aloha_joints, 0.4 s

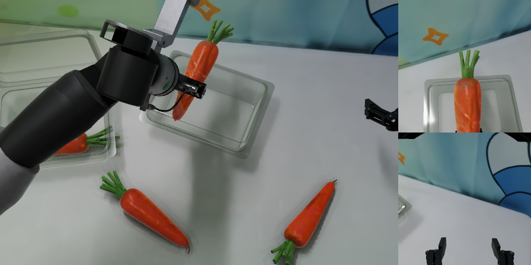R joints -5 14 24 -115 -12 53 51, 465 -313 144, 77 24 -59, 27 -96 -4, 70. L joints -50 26 54 -96 -121 59 71, 487 33 146, 36 -27 -89, -41 -91 10, 25. Camera 107 10 836, 39 1 -92, 1 -100 0
[-0.871, 0.453, 0.937, -1.681, -2.112, 1.029, 1.234, 0.36, -0.094, 0.246, 0.413, -2.007, -0.211, 0.927, 0.888, 1.00]

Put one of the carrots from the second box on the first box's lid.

[-0.998, 0.394, 1.083, -1.481, -2.199, 1.001, 1.194, 0.25, -0.094, 0.246, 0.413, -2.007, -0.211, 0.927, 0.888, 1.00]
